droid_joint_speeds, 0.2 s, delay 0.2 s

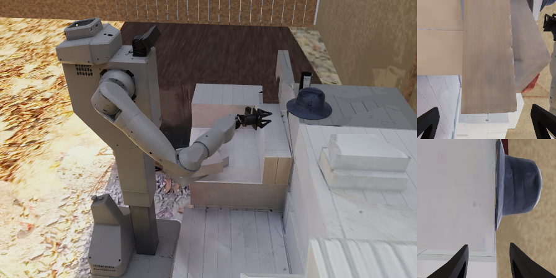R joints -53 -18 77 86 33 -40 0, 706 181 597, 90 43 -6, 6 2 100, 41. L joints -47 30 -34 -84 118 -20 69, 75 186 223, 99 -16 3, -2 3 100, 90. Camera 580 -1529 1608, -10 82 -56, 99 12 0

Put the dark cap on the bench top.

[-0.04, 0.12, -0.03, -0.21, 0.00, 0.12, 0.01, 0.54, 0.00, 0.00, 0.00, 0.00, 0.00, 0.00, 0.00, 0.00]
